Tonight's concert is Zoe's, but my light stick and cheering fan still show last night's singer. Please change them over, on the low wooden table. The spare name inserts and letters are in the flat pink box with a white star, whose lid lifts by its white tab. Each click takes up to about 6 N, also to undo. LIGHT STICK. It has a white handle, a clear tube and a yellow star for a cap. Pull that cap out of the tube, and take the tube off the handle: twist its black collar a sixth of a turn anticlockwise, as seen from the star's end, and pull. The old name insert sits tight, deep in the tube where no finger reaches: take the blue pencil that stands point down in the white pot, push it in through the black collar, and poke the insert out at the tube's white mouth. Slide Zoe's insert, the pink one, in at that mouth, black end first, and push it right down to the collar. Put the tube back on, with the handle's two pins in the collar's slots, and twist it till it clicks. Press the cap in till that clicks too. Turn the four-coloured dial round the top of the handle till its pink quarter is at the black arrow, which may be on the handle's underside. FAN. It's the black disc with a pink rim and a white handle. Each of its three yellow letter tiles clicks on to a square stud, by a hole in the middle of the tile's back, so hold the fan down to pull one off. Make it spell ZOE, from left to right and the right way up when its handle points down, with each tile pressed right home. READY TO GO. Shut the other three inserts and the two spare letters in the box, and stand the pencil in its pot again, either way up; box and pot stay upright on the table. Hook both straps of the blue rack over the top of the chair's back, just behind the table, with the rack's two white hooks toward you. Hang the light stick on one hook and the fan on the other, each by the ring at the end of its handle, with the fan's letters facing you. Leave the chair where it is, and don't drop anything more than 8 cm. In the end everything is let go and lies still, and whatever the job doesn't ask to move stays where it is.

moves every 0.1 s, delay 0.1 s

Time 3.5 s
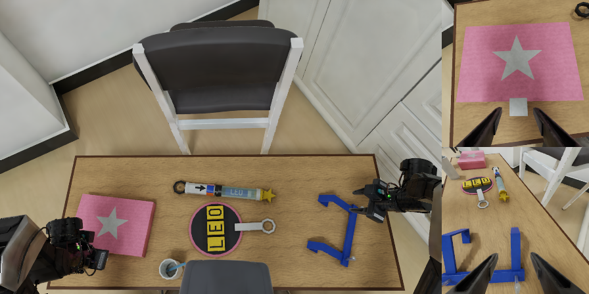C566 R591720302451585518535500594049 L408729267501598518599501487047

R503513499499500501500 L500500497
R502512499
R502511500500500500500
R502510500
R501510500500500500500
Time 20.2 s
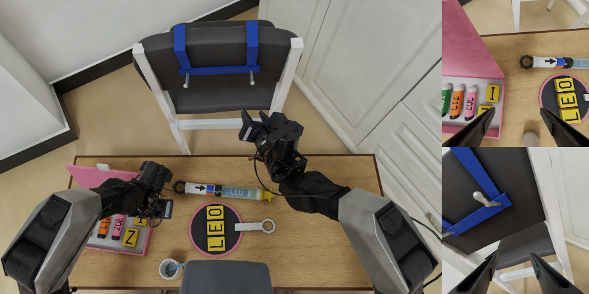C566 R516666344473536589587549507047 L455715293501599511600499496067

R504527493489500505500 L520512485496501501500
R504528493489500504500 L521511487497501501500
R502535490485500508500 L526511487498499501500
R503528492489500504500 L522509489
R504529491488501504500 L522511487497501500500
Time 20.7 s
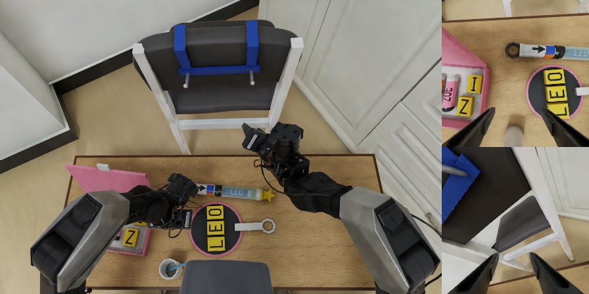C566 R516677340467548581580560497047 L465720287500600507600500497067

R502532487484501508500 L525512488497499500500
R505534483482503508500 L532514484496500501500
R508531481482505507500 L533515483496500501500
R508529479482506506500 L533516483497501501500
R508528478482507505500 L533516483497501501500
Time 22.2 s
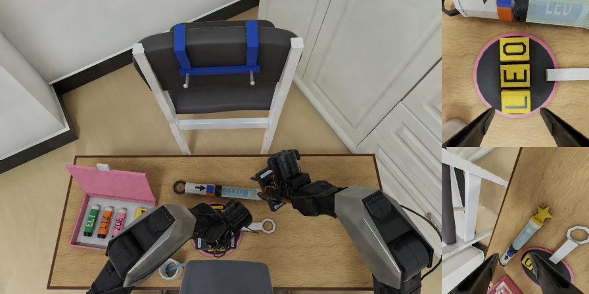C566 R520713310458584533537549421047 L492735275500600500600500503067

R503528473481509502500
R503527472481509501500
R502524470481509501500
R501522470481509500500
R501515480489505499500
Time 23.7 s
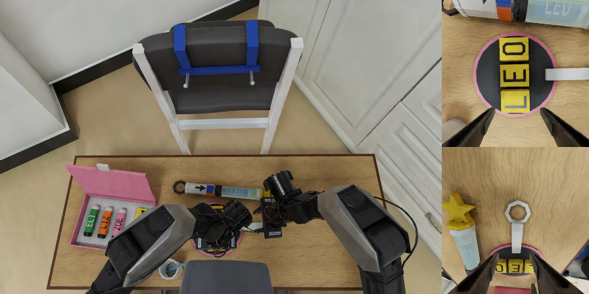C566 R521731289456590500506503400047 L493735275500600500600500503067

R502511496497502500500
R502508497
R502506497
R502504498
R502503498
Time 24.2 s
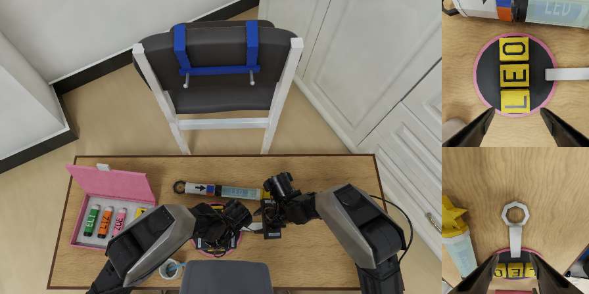C566 R521734288455590499504501400047 L493735275500600500600500503067

R501503498
R501503498
R501502498
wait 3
R501509499500499499500
R501517497499499499500
R501515497
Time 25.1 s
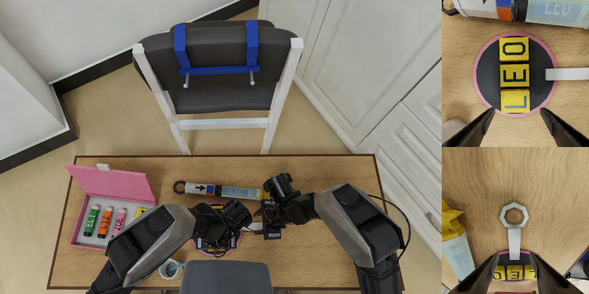C566 R521736288456590499504500400047 L493735275500600500600500503067

R501514498
R500513500
R500510500
R500507500
R500504501
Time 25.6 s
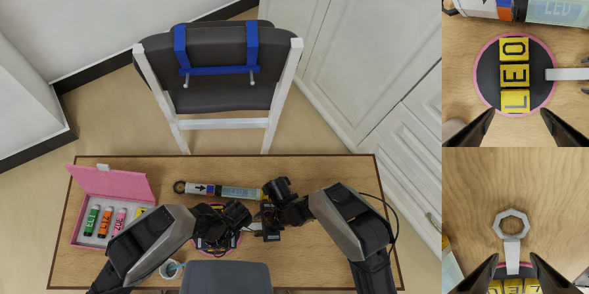C566 R522742287457590497504499400047 L493735275500600500600500503067

R499506502501499501500
R498507503
R499507502
R499503502501500500500
R499500503
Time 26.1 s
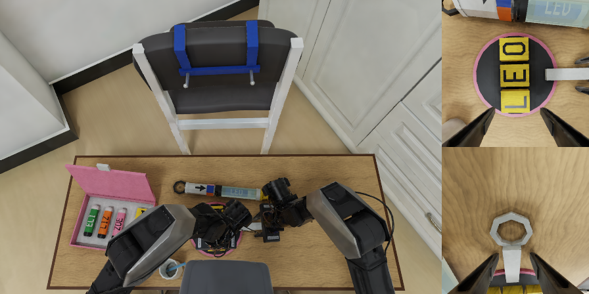C566 R522744287456590497505499400047 L493735275500600500600500503067

R499499502501500500463
R499499501501500500463
R499499501501500500477
R499499502501500500488
R499499503501500500488
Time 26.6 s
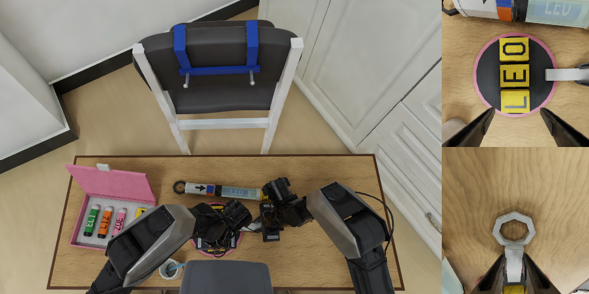C566 R521744287456590498505500400022 L493735275500600500600500503067

R499499502501500500488
R499502501
R500505501
R500507501
R500507501
R500506500
R500506500
R500506500
R500506500
R500506500
R500506500
R500506500
R500506499 L496512499
R500506499 L493524498499499501500
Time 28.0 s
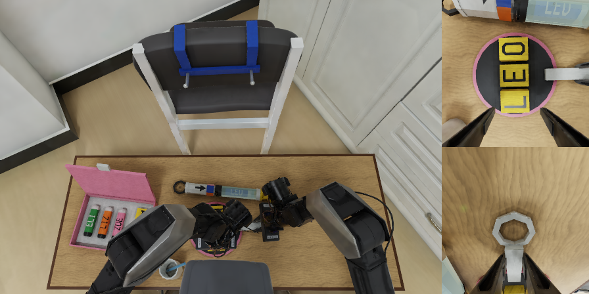C566 R521744288456590498505500400022 L493735276501600501600499504067

R500506500 L492521497
R500506500 L493516494498500502500
R500506499 L497509496
R500506500 L499510497
R500506500 L499512497
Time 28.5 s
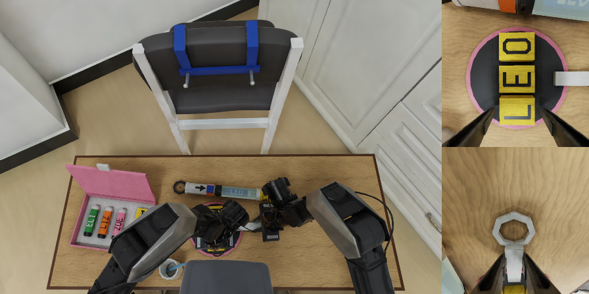C566 R521744288456590498505500400022 L492741276501600501600499506067

R500506500 L498510497
R500506499 L499506497
R500506499 L499503498500501500469
R500506500 L499502498500501500469
R500506500 L499502498499500500482
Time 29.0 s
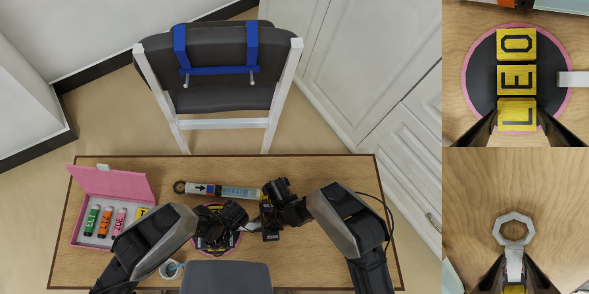C566 R521744288456590498505500400022 L492743276500600501600499505053

R500506499 L499503497499500500486
R500506499 L500502498499500500486
R500506500 L500502498499500500486
R500506500 L501485498
R500506499 L502468499500500500490
R501506500 L502471501
R503507500 L504481502
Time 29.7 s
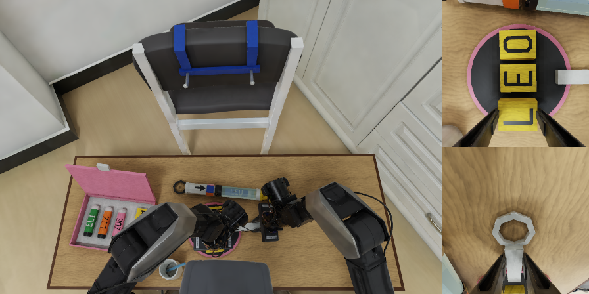C566 R520744288455589498505501400022 L490737274499600498600501505051

R503506500 L504492505
R503506500 L503496504
R503506500 L503496503
R503506500 L503496503
R503506500 L503497503
R503506500 L501498502
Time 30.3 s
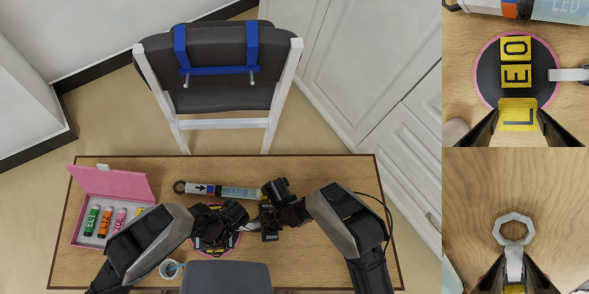C566 R520744288455589498505501400022 L491736275500600499600500505051

R503506500 L501498502
R503506500 L501498502
R503506500
R503506500
R503506500
R503506500
R503506500 L500497488
R503506500 L500493476500501499490
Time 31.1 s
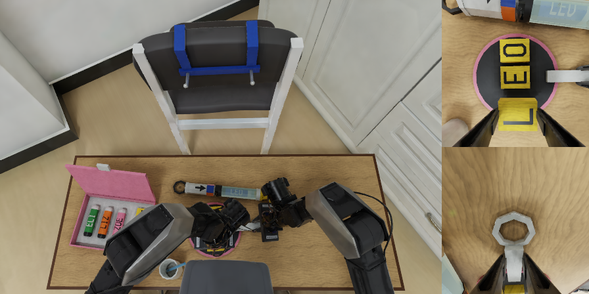C566 R520744288455589498505501400022 L492735275500600500600500506051

R503506500 L496498465
R503506500 L493504464
R503506500 L493506475
R503506500 L493509481499501502490
R503506500 L493512485
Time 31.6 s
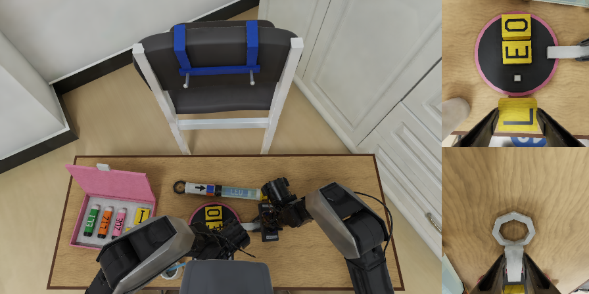C566 R520744288455589498505501400022 L491735264502600501600498505051

R503506500 L492514483498500502490
R503506500 L492513484498500502490
R503506500 L493511488
R503506500 L494511492
R503506500 L495511495
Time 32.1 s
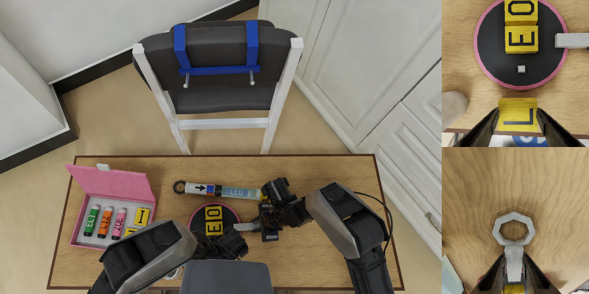C566 R520744288455589498505501400022 L490739260502600501600498506051

R503506500 L494512495
R503506500 L494513495
R503506500 L494513495
R503506500 L493512495
R503506500 L493509496
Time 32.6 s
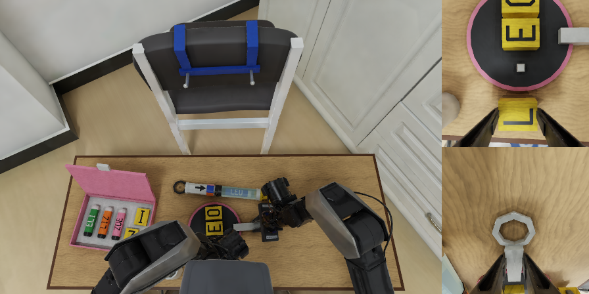C566 R520744288455589498505501400022 L490742259502600501600498506051

R503506500 L493506496
R503506500 L494505496
R503506500 L495505496
R503506500 L495504496
R503506500 L494504496
R503506500 L495503497
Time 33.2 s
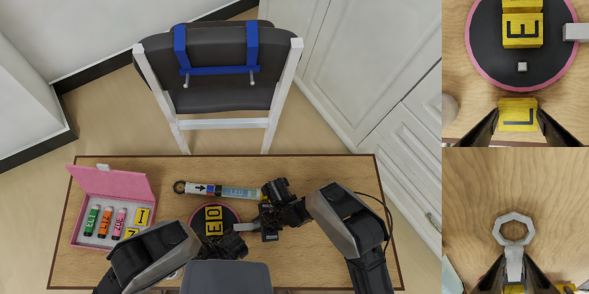C566 R520744288455589498505501400022 L489743259501600500600499506051

R503506500 L497502498
R503506500
R503506500
R503506500
R503506500
R503506500 L500500500500500500514
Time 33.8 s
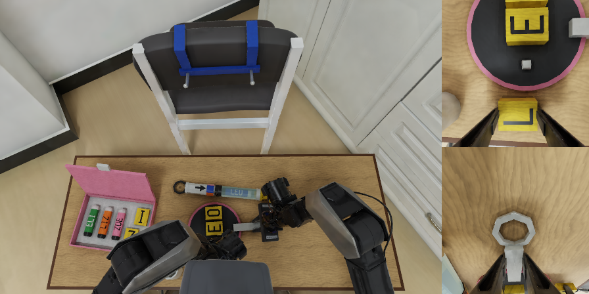C566 R520744288455589498505501400022 L488744258500600500600500505051

R503506500 L500500500500500500509
R503506500 L500500500500500499505
R503506500
R503506500
R503506500
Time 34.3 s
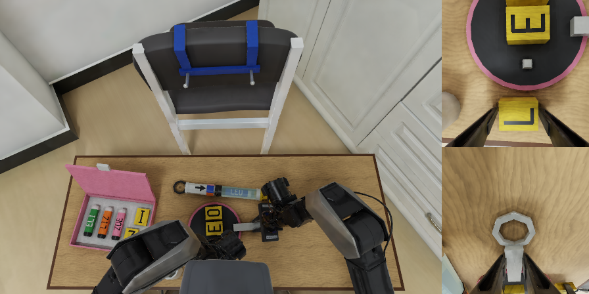C566 R520744288455589498505501400022 L488744258500600500600500505060

R503506500 L503478506501500499500
R503506500 L505456512502501498500
R503506500 L503461526502505497500
R503506500 L502475538502509497500
R503506500 L492490539500510500500
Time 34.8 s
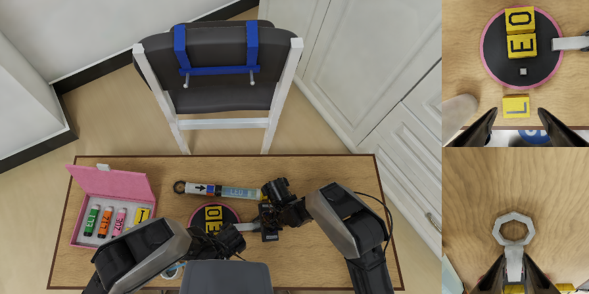C566 R520744288455589498505501400022 L487734263500600499600500498060

R503506500 L489494538499511500500
R503506500 L488493537500512499500
R503506500 L485490537501512499500
R503506500 L490492524501507499500
R503506500 L488493523501509499500
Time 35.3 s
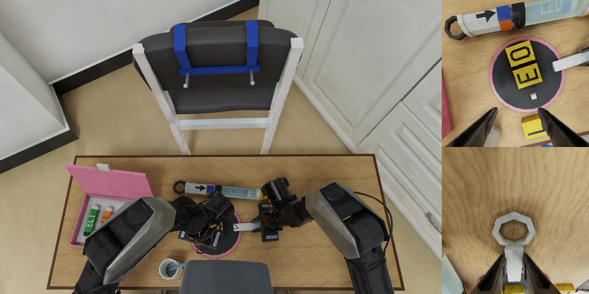C566 R520744288455589498505501400022 L481731278499600498597500475060

R503506500 L483491525501516499500
R503506500 L477491530502516498500
R503506500 L475491528502516498500
R503506500 L475492524501517499500
R503506500 L475492522501517499500
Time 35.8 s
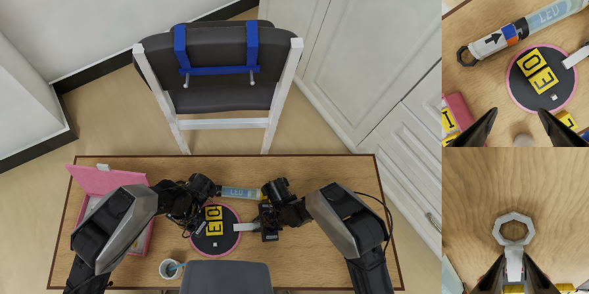C566 R520744288455589498505501400022 L472729288499600497584499446060

R503506500 L474493518502517499500
R503506500 L473494516502517499500
R503506500 L473494512502517498500
R503506500 L471495507501518499500
R503506500 L469496503501517500500
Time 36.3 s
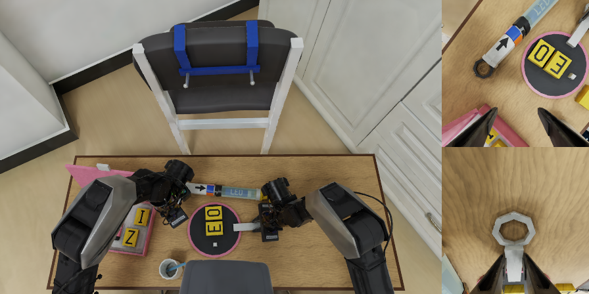C566 R520744288455589498505501400022 L458727295500600498557498418060

R503506500 L469496502502517500500
R503506500 L468497499501518500500
R503506500 L468498497501517499500
R503506500 L466500493501517499500
R503506500 L465501489501517500500
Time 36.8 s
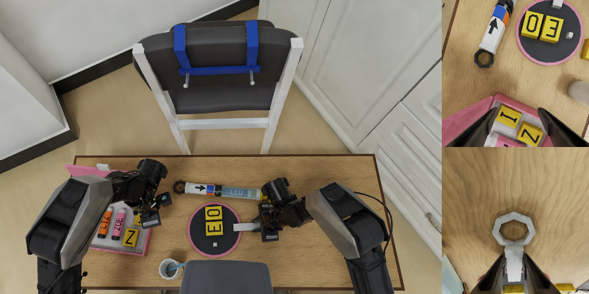C566 R520744288455589498505501400022 L443727294500600499524499403060

R503506500 L467501484502515500500
R503506500 L470502481502514500500
R503506500 L481500487501507500500
R503506500 L486500488501506500500
R503506500 L487502487501510500500
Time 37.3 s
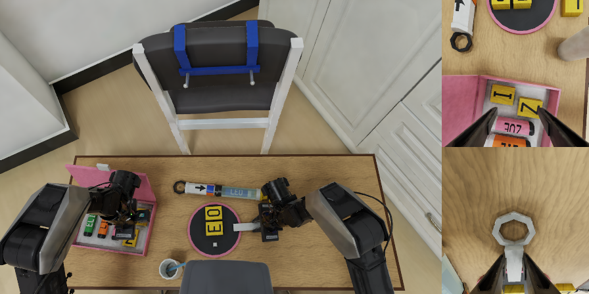C566 R520744288455589498505501400022 L432728287500600500503500400060

R503506500 L486502483500509500500
R503506500 L490501490501505500500
R503506500 L494504495501502500500
R503506500 L497507497501502500500
R503506500 L498509496500502500500
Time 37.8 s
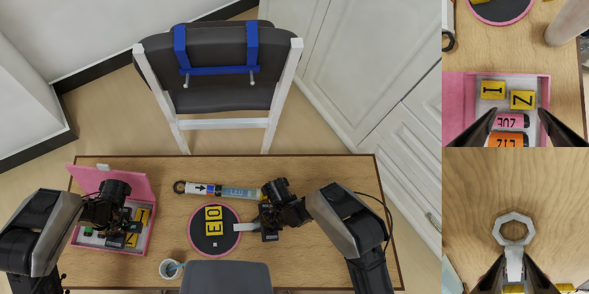C566 R520744288455589498505501400022 L427730282500600501491501400060

R503506500 L498509495499502500500
R503506500 L498509496
R503506500 L498509496499502500500
R503506500 L498509496
R503506500 L499507496
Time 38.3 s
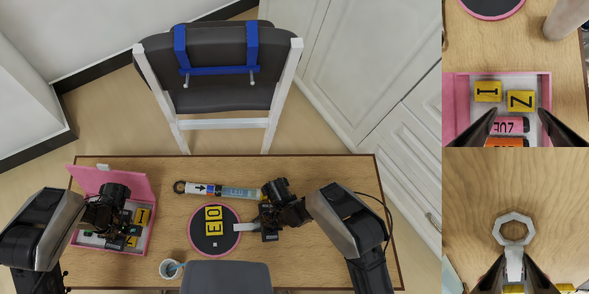C566 R520744288455589498505501400022 L426734281500600501487501401060

R503506500 L500504498
R503506500 L500502499
R503506500
R503506500
R503506500
R503506500
R503506500
R503506500
R503506500 L498512496
R503506500 L497523493499500500500
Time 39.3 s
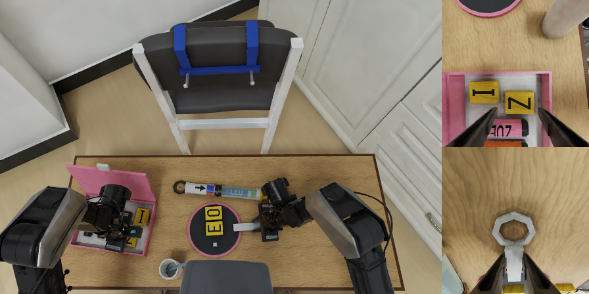C566 R520744288455589498505501400022 L426735281500600501487501401060

R503506500 L497520490497500500500
R503506500 L499511494
R503506500 L500505500
R503506500 L500507501
R503506500 L500510502
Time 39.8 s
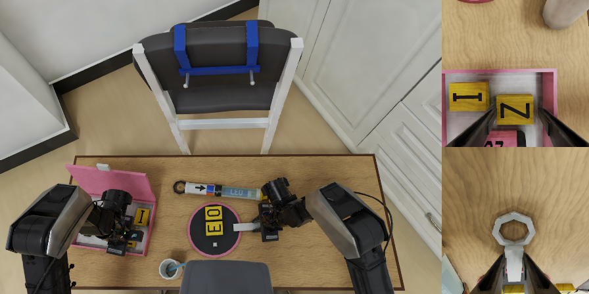C566 R520744288455589498505501400022 L425742279500600499487499401060

R503506500 L500506503501500500500
R503506500 L500502503
R503506500 L501499503501500500477
R503506500 L500499503501500500477
R503506500 L500499503501500500485
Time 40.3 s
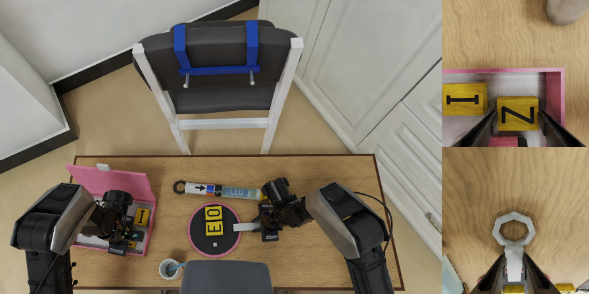C566 R520744288455589498505501400022 L425744279500600499487499401052

R503506500 L500499503501500500485
R503506500 L500499503501500500485
R503506500 L501483504
R503506500 L501467504502500501490
R503506500 L501472506
R503506500 L502485508503500500490
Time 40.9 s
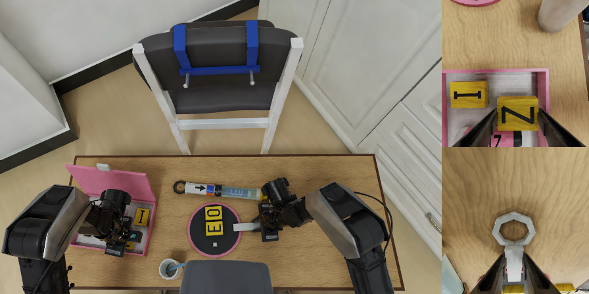C566 R520744288455589498505501400022 L425736279500600500487500401052

R503506500 L502496504
R503506500 L502499503
R503506500 L501499503
R503506500 L501499503
R503506500 L501499503
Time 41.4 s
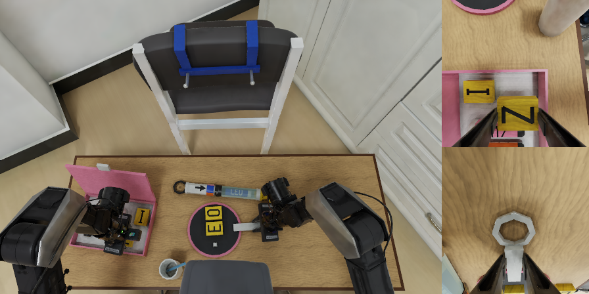C566 R520744288455589498505501400022 L425736279500600500487500401052

R503506500
R503506500
R503506500
R503506500
R503506500 L511492501501495500490
R503506500 L521483501502491499490
R503506500 L529483501502488499490
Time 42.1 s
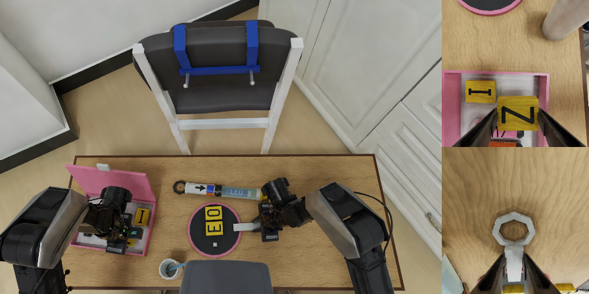C566 R520744288455589498505501400022 L427734279499600500493500400052

R503506500 L529487501501484499490
R503506500 L529493498499484499490
R503506500 L528495497499484500490
R503506500 L529497497499483500490
R503506500 L529498497499483500490
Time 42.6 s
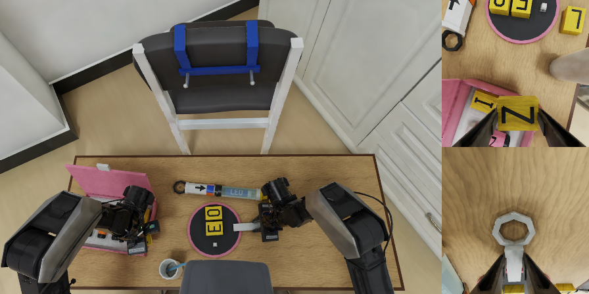C566 R520744288455589498505501400022 L441730278500600500526500403052

R503506500 L528500497499483500490
R503506500 L528501497499484500490
R503506500 L528501497499484500490
R503506500 L528502497499483500490
R503506500 L528503496499483500490
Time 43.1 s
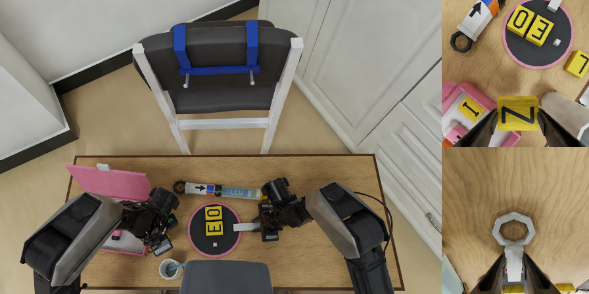C566 R520744288455589498505501400022 L455729277500600499561499421052

R503506500 L527504496499484501490
R503506500 L527504496499483501490
R503506500 L528504497500483500490
R503506500 L528505496499483500490
R503506500 L527506496499483501490
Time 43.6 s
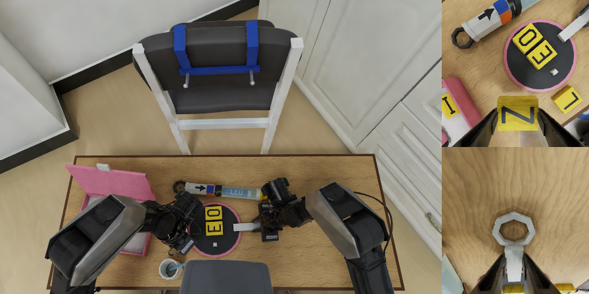C566 R520744288455589498505501400022 L468730276500600499584499446052

R503506500 L527508496499483501490
R503506500 L527509495499483501490
R503506500 L527511495499483501490
R503506500 L526513495499484501490
R503506500 L516510496499492501490
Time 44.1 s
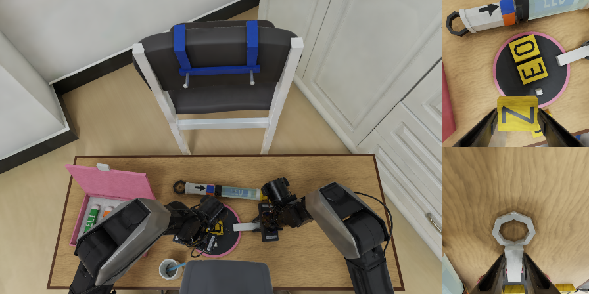C566 R520744288455589498505501400022 L480732275500600499597500475052

R503506500 L513509497499493501490
R503506500 L514508498500489500490
R503506500 L516508498500490500490
R503506500 L510507498499493501490
R503506500 L507507499500495500490
